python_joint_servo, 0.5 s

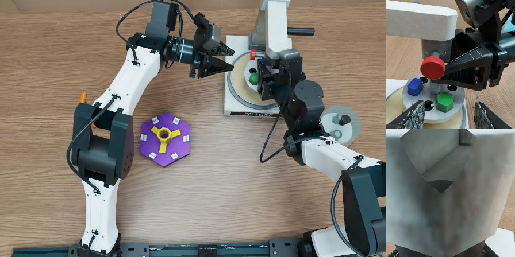R joints 11 95 37 47 -4 0, 454 -163 178, 96 23 -18, 23 -97 0, 45. L joints -17 130 108 -29 75 43, 443 -56 210, -13 -97 -19, -99 11 11, 38. Camera 26 45 903, 33 -1 -94, -3 -100 1
right.servo_j([0.186, 1.656, 0.653, 0.824, -0.069, -0.007])
right.gripper.move(0.045)
left.servo_j([-0.296, 2.264, 1.890, -0.503, 1.309, 0.751])
left.gripper.move(0.038)

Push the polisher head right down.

right.servo_j([0.182, 1.598, 0.576, 0.782, -0.074, -0.008])
right.gripper.move(0.046)
left.servo_j([-0.248, 2.066, 1.852, -1.224, 0.734, 1.417])
left.gripper.move(0.062)
